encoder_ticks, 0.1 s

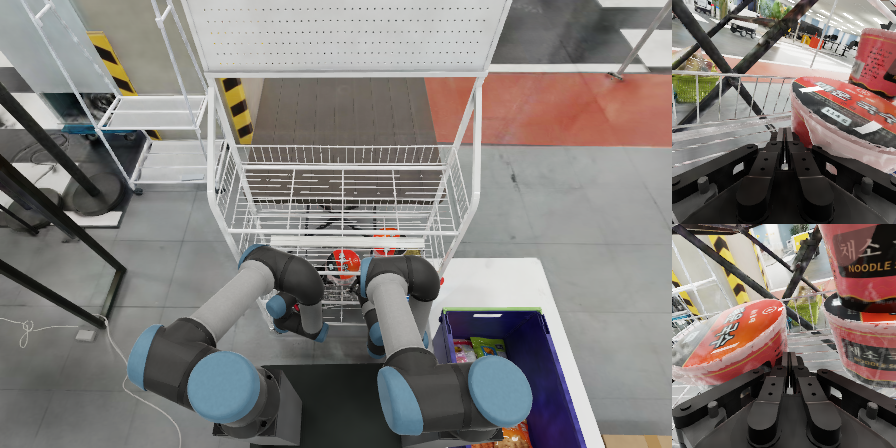R joints -176 32 71 -265 -81 12, 514 -40 465, 92 22 -31, 15 -96 -24, 1. L joints -200 33 61 -257 -110 -11, 559 100 456, 73 -63 -28, -56 -78 28, 1. Camera -112 37 1817, 54 2 -84, 1 -100 -1
49,2417,2860,-971,1123,2181,1,-226,2428,2739,-877,797,1926,1

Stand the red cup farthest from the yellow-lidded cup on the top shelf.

91,2405,2880,-986,1086,2165,0,-212,2446,2741,-918,780,1912,1
